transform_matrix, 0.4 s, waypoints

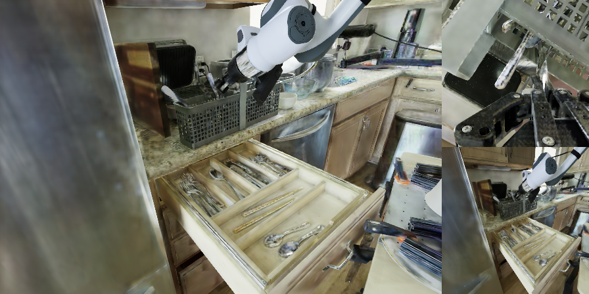R 649 95 190, 84 -27 -46, 0 86 -50, 7. Camera 167 653 343, 59 -66 -46, -76 -64 -5
matrix: -0.536 -0.002 0.844 0.649 -0.427 0.863 -0.269 0.095 -0.728 -0.505 -0.464 0.190; gripper: 0.007

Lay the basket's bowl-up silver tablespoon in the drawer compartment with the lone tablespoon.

matrix: -0.527 0.012 0.850 0.640 -0.423 0.864 -0.274 0.122 -0.737 -0.504 -0.450 0.336; gripper: 0.000
